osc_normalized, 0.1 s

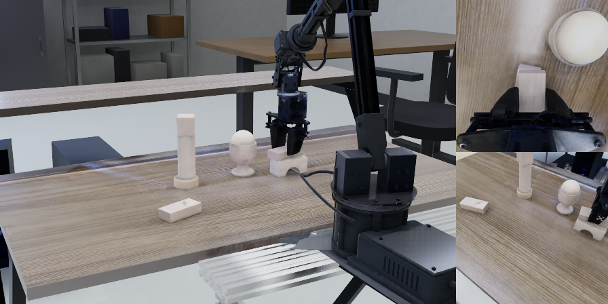R 346 -104 48, 1 0 -100, 98 21 1, 29. Camera -542 491 345, 85 -45 -28, -47 -88 0

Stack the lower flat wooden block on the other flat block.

[-0.018, 0.028, 0.055, 0.000, 0.000, 0.000, 0.20]
